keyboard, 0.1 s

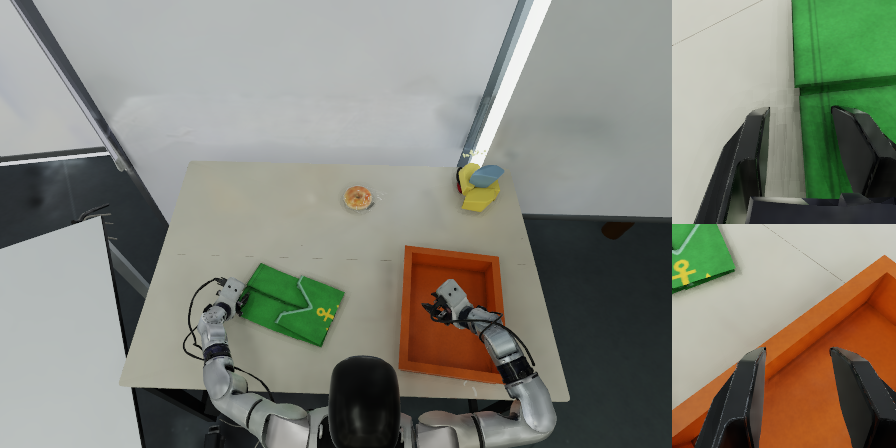R 239 950 393, -56 58 59, 73 1 68, 36. L -278 1097 482, 25 60 76, 88 19 -44, 35. Camera 1122, 0 84 55, 100 0 0

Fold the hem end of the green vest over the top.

L> x35
